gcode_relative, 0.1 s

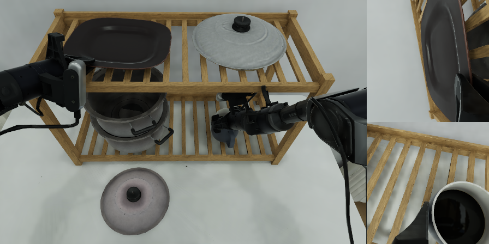R 495 -163 116, 63 17 -76, 25 -97 0, 86. L 431 188 399, 80 -48 -36, -31 18 -93, 8. Camera 7 -1 742, 61 -3 -79, -3 -100 1

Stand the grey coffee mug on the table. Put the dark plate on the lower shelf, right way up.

T1 G91 G1 X0.1 Y0.0 Z-0.5 A0.0 B0.0 C0.0 S45.2
T2 G91 G1 X-0.2 Y-0.1 Z-0.4 A0.0 B0.0 C0.0 S0.0
